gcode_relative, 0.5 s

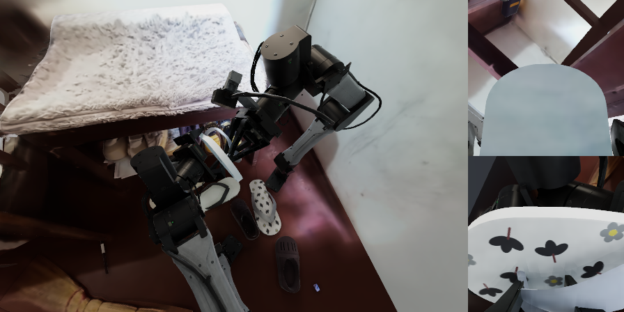R 88 49 468, 10 92 -37, 67 -34 -66, 28. L 183 17 374, 24 -94 -26, 68 -3 73, 97. Camera -21 189 750, 30 -42 -86, -79 -61 1

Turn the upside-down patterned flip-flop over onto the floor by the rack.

T1 G91 G1 X-0.8 Y-0.6 Z0.4 A0.0 B-0.2 C0.2 S0.0
T2 G91 G1 X-8.1 Y38.7 Z8.7 A0.4 B0.5 C0.0 S98.0
